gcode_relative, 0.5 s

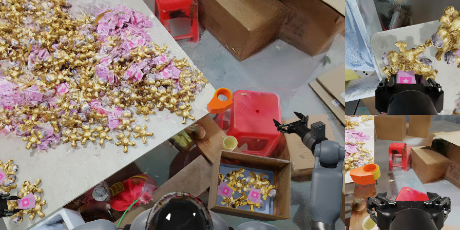R 537 -468 395, 75 28 -60, 35 -94 0, 103. L 127 693 312, 15 -27 -95, 91 40 3, 47. Camera 35 4 1595, 38 2 -92, 3 -100 -2

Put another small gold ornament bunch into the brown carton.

T2 G91 G1 X0.4 Y0.3 Z83.4 A-1.1 B-9.7 C5.6 S1.6
